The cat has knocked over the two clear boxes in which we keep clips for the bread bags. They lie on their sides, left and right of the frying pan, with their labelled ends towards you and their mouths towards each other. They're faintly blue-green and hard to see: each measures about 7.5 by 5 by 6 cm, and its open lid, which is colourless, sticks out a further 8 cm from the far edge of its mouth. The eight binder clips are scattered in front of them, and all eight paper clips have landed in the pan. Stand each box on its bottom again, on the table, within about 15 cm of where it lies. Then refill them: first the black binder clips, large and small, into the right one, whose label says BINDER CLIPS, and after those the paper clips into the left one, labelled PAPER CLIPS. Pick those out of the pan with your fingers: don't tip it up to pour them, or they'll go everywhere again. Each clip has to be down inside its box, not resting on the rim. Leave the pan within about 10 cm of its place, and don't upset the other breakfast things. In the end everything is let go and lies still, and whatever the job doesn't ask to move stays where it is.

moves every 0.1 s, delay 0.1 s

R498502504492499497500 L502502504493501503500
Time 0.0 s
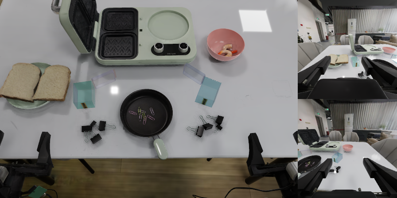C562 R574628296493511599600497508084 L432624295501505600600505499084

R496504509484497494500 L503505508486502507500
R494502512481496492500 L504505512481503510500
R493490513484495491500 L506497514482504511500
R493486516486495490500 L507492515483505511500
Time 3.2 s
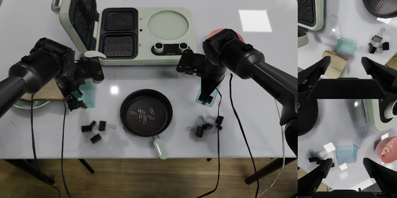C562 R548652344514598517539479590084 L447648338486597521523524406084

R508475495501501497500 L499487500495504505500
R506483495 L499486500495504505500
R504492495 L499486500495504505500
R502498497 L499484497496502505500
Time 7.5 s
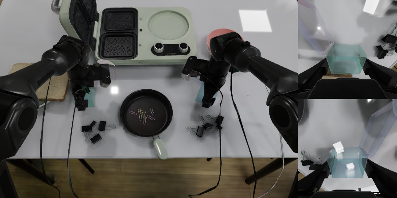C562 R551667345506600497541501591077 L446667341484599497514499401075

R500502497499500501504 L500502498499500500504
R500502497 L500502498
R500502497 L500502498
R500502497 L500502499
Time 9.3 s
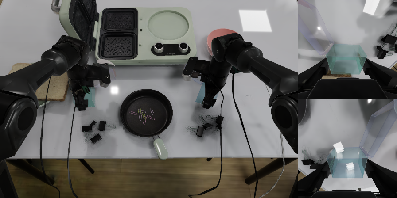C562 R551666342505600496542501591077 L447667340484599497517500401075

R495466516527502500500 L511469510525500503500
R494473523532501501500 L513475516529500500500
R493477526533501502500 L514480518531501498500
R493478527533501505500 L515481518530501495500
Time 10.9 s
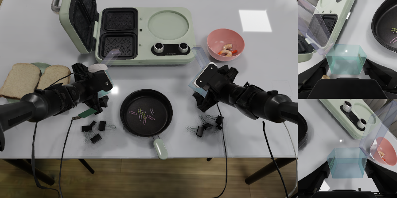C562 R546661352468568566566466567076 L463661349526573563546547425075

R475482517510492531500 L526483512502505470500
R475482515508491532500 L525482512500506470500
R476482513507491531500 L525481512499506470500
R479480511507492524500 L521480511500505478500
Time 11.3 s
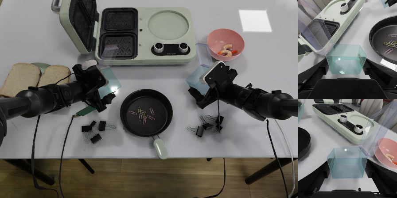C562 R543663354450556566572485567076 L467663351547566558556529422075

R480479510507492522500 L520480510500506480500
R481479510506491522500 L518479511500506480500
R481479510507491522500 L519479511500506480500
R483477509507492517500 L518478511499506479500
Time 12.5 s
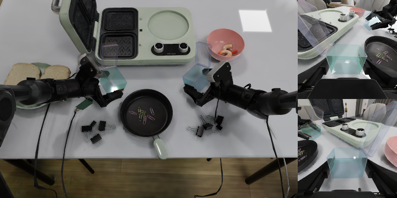C562 R539663357434542562569502572076 L473665352570556545554499416075

R494484502505498505500 L508476507505502493500
R496488502504499503500 L506481505504501495500
R498492502 L503487504503500497500
R499495501 L501491503
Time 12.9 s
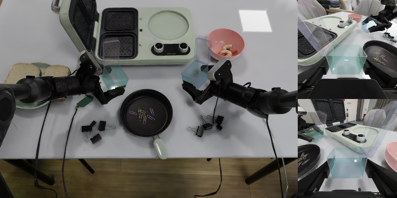C562 R537660357432538562568502573076 L475661354574551545553499415075

R500497501 L500494502
R501498501 L500496501
hold
hold
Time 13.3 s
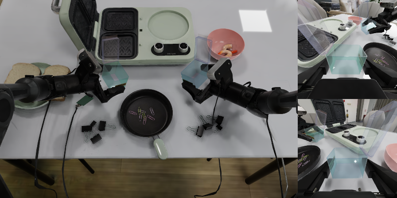C562 R537659357432537563568502573076 L475659354574549546553500415075

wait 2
R501507500 L500506500
R501514500 L499510500
R501521500499501500500 L499514499500499500500
R502525500 L499518498
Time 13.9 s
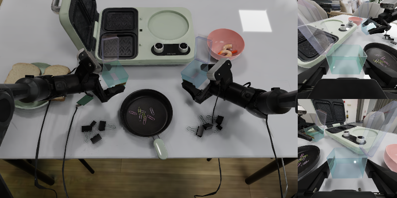C562 R537661358432536564568501573076 L475660355574549547553501415075

R501519499 L499516497
R501513497499500500509 L499518495
R501509497 L500519493
R501508496 L500517493
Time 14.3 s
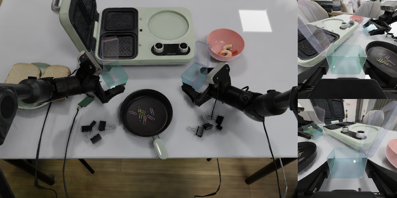C562 R538664358432536564569500572076 L475663356573548548554502416075

R502509495 L499515492497500500509
R504511494 L498513492
R505512493 L497512491
R505513493 L497513491
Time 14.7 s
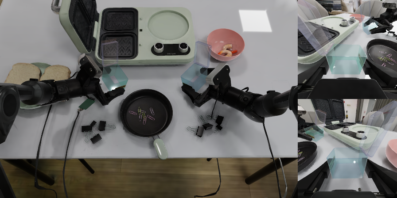C562 R538665358432535564569500573076 L474665355573549549555501416075

R504513493497501499500 L497513491
R503512494496501499500 L497513491
R503512495496500499500 L498513491
R502512495496500499500 L498513491497501500500
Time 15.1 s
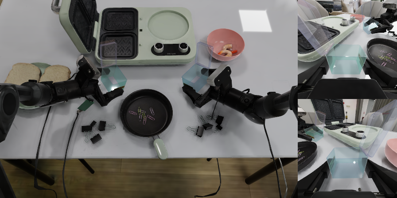C562 R538665357432534565569500572076 L473666355573547549555502416075

R502512495496500499500 L499512491497501500500
R502511495497500499500 L499512491497501501500
R502510495497500499500 L499512491496501501500
R501508496 L499513491496501501500
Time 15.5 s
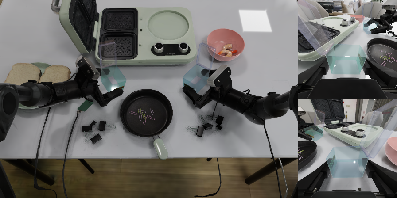C562 R539666357433535565569500572076 L473666355573547549555501417075

R500506497 L500511492497501501500
R500505498 L501509493
R500504498 L501506496
R500503499 L501503498
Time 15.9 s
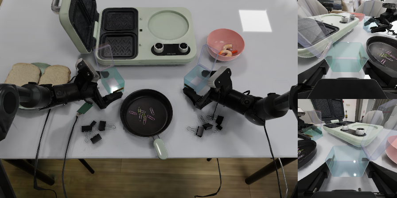C562 R539667357433536565570501572076 L472668353573548548555500416075

R500503499
R499502499
R500502499
hold
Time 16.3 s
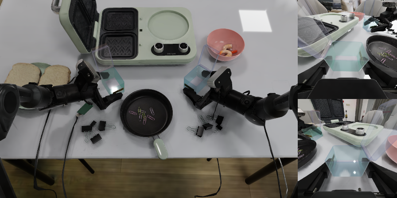C562 R539667356433536565570501572076 L472669353573549548555500416075

hold
hold
R500501499499500500514 L500500500500500500514
R499501499499500500509 L500500500500500500508
R504494495501499500505 L494496496500499500505
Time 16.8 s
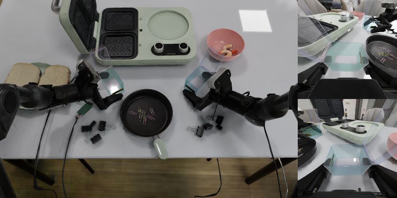C562 R539668356433537564569502572084 L472669353573549547554500416083

R511489491 L487491493
R511490492 L489491494
R511487492 L488487495
R511485493503500501500 L489486495
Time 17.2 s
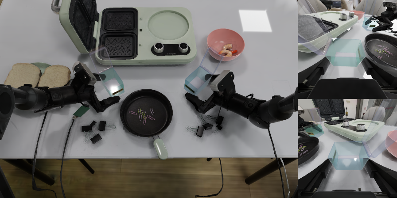C562 R542668352433539563569503572084 L469668350572550547555500416083

R511484493503500501500 L490486494
R507484497504500501500 L493489496
R505483499505500501500 L495490497
R505482500506500501500 L495491497
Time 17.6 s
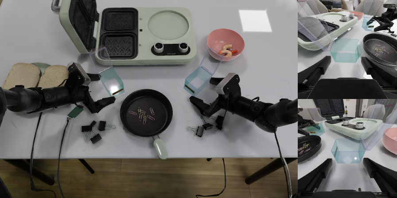C562 R545668349433541562570504572084 L466666348572550547555500416083

R505482499506499501500 L494490497
R505482499506499502500 L494490496
R505482499506499502500 L494490496
R504482499506499502500 L494491497
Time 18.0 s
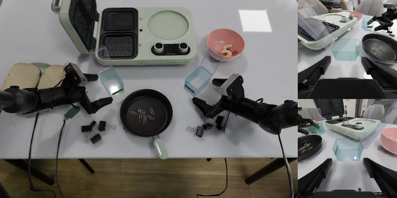C562 R547667347434541563570504571084 L464664347573550547555500416083

R502483501506499502500 L496493498
R500484503506499502500 L498495500
R499485504506499502500 L500495500
R499485505506500502500 L500495501
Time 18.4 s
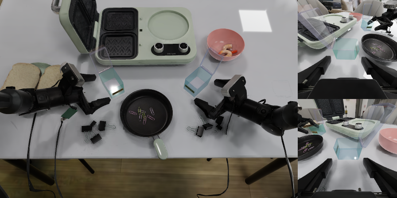C562 R548666347434541562570503572084 L463664346573550547555500416083

R499485505506500502500 L500495501
R499485504506499502500 L500495501
R499487504505499502500 L500496501
R500492503503500501500 L500498500
R501496502
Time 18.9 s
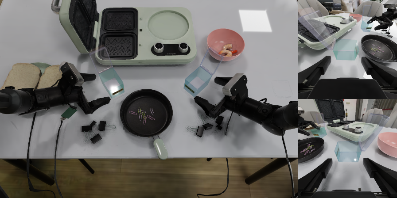C562 R548663347432537564569502572084 L463663347573549548555500416083

R501498502
R501499502
hold
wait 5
R503498495495500493500 L496497497498500507500
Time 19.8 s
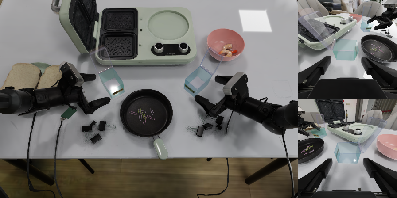C562 R548662348432537564569501572084 L463663346573549547555500416083

R506496490491501487500 L493495493495499514500
R505497485492502480500 L493497489497497520500
R501501482493503477500 L495502487500495522500
R497504481496503476500 L499506486504495523500
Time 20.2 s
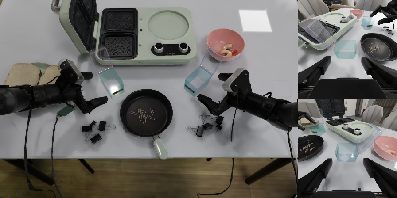C562 R549658345441550563569491572084 L462659343564560548556507417083

R496505482498503475500 L499507488507495525500
R496506482499503475460 L499506490508495525460
R497507482498502474460 L498506491508496525460
R497509480496502474472 L498507490506497526472
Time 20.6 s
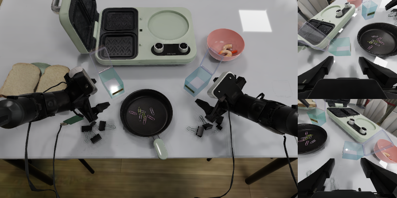C562 R545656340455562564563471572049 L464659339548568556553529420048

R497510479494501473492 L498507489504498526492
R497512477490500474500 L498507487502499527500
R496512476488500474500 L498507486500500528500
R496511477485499475500 L498507484496501528500
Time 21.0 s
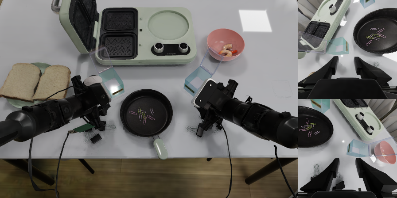C562 R541656333471574560552459575042 L467658334530575559542545421040

R497511476482499476500 L497507484494501528500
R497513474478498478500 L498504485491502526500
R497514472476498480500 L499502484487503525500
R498516472474497482500 L501502482483503522500
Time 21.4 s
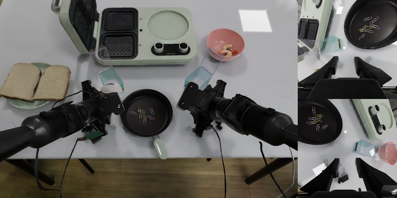C562 R537656328486587548543462582042 L469659329513584553529548417040

R499517471472497483500 L501503481480503520500
R499516470470497486500 L500506480477503517500
R500515470470497487500 L499507480476503515500
R504514474476497489500 L496507484481503512500
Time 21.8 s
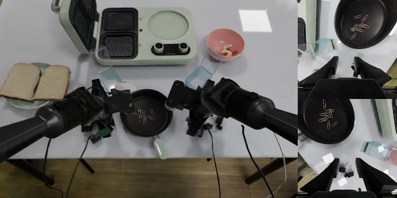C562 R533657324493596526538479590042 L472658324503594535522533408040

R505513474478497491500 L495507485482503509500
R506512474478497492500 L495506486483503508500
R506511474477497492500 L495506486483503508500
R509510476480497492500 L492505487485503508500
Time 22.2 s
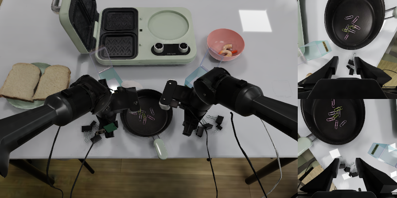C562 R531658321495599511535491593042 L474658322503598521519520404040

R511509478484498492500 L492505486484503507500
R512508479488499493500 L492505485482503506500
R513507480489499493500 L493504483480503505500
R513507481490499493500 L491504485483503505500
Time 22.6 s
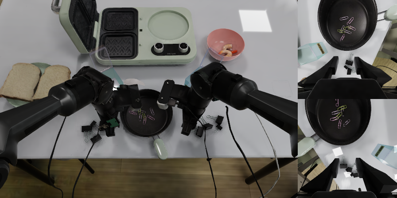C562 R530659321495600507534495594042 L476659320504600509517508402040

R513507481490499493500 L490504487488502506500
R512506483491499494500 L490504488491502507500
R509505486492499495500 L489504488492502507500
R507503489494500496500 L490503489493501507500
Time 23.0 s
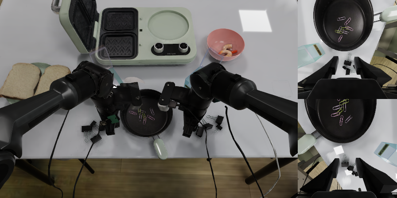C562 R532660318499600501534499594042 L476659320505600505516504401040

R504502493497500498500 L490503489493502507500
R502501496 L490503490494501506500
R501501498 L491502492495501505500
L494501495497500503500
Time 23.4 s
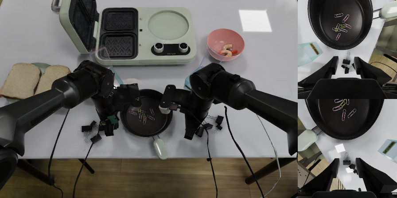C562 R533660316501600498533501594042 L474659318501600500515500401040

L496500497
L498500498
hold
hold
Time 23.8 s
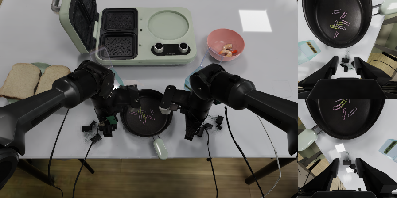C562 R533661316501600498533502594042 L473659317500600499515499401040

hold
R499509500500500500487
R498518499500499500488
R497521500500499500494
R497521501
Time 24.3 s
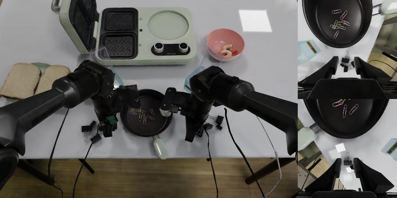C562 R534664315501600497533502594030 L473659317500600499515499401040

R497519501
R498516501
R498514501
R498511500
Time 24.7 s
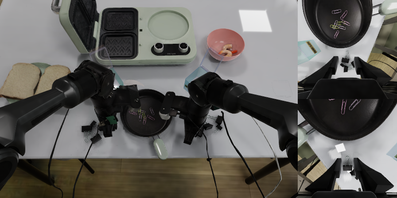C562 R533669315501600497534502594029 L473659317500600499515499401040

R498507500
R499504500
R499503500
R499503500
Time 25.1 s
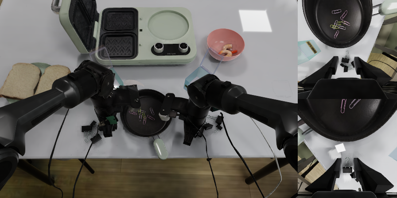C562 R533670315501600497533502594029 L473660317500600499515499401040

R498503500
R499503500
R499505500
R500507501
R500506500
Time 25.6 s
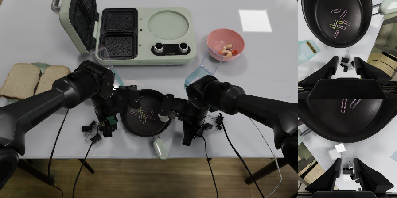C562 R533671315501600497533502594029 L473660317500600499515499401040

R501506499
R502507498
R502507498500500500478
R502507498500500500478
R502507495498500499491
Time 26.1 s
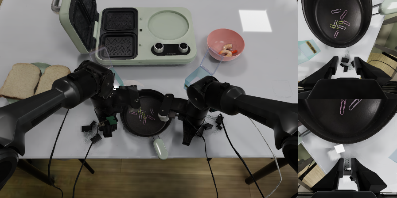C562 R533671316500600500533500594013 L473660317500600499515499401040

R503507494498500498495
R503506495498500498495
R504507495498500499495
R504507495
R503507495
R503506494
R503507494
R503507494
R503506494
R503506495
R503507495
R503487495499503498490
R503468495500505497490
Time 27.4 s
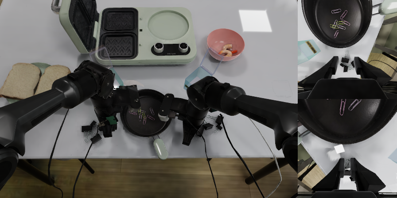C562 R533671316500600500533500594013 L473659317500600499515499401040

R503465498502510496490
R502468503506514496490
R502478508508518495490
R502482511509520495490
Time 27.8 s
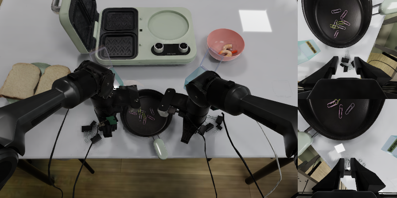C562 R533663316505600503545495589013 L473659317500600499515499401040

R502483515510520496490
R503484516510520496490
R503484517511521497490
R503484518512522497490
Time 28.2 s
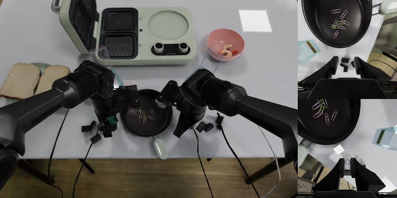C562 R533659319511599511563485576013 L473659317500600499515499401040

R503485518512522497490
R503485518512521497490
R504487518511519497490
R504487517511518497490
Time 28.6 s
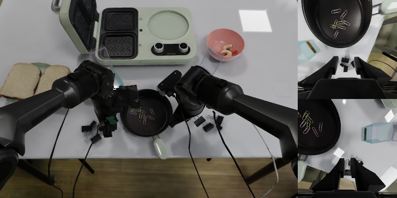C562 R533656324516597518578476557013 L473659317500600499515499401040

R504487518512518498490
R504486518513519498490
R504486519514519499490
R505485519514519499490
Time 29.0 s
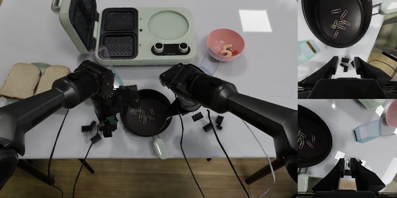C562 R533654327521595525588470537013 L473659317500600499515499401040

R505485519514518499490
R505484519515518499490
R505484519515518499490
R505483520516518499490
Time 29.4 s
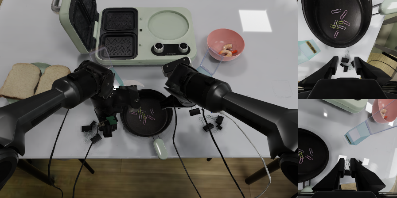C562 R533652331526591531594468514013 L473659317500600499515499401040

R506483520516518500490
R506482520517517500490
R506481520517517500490
R506480520518517500490
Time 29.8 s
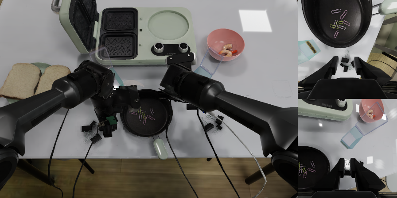C562 R533650335531587538595470491013 L473659317500600499515499401040

R507480520518517501490
R507479520518517501490
R507479520519516501490
R507478520519516501490
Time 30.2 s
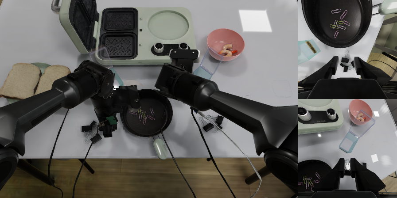C562 R533649339535583544592477470013 L473659317500600499515499401040

R508478521520516501490
R507477521520516502490
R508476520520515502490
R508475520520515502490
